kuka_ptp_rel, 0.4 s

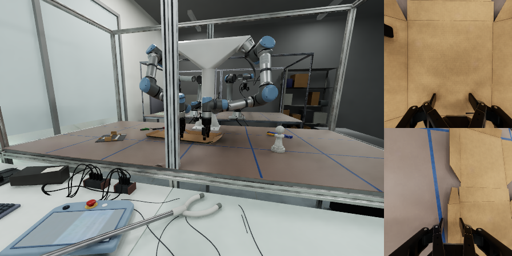R joints 43 -30 51 -88 128 148, 579 -103 33, -25 -6 -97, -96 15 24, 44. L joints -29 -136 -76 -101 -110 29, 449 67 2, 0 0 -100, -99 15 0, 88. Camera 1688 256 341, -95 -23 -20, -24 97 0

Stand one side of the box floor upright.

R: PTP_REL {A1 -0.49, A2 -1.00, A3 2.06, A4 -0.67, A5 -0.19, A6 0.57}
